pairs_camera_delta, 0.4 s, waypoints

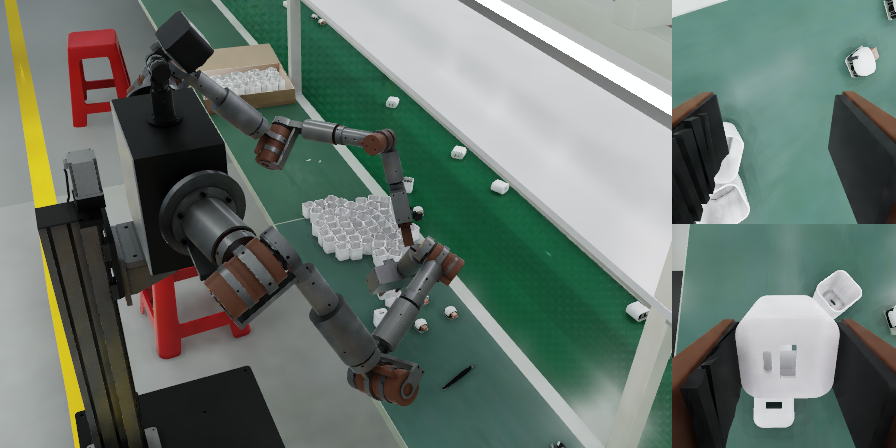R 130 160 1925, -21 38 90, 93 -20 31, 35. L 199 43 2135, 22 96 17, -4 19 -98, 43. Camera 1342, 0 -83 -56

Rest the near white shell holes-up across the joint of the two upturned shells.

R: position x=-1 y=+5 z=-6 rotation rx=-10.9 ry=+2.5 rz=-4.0 grip=-6 | L: position x=+4 y=+0 z=+7 rotation rx=+13.9 ry=+11.1 rz=-0.4 grip=-1
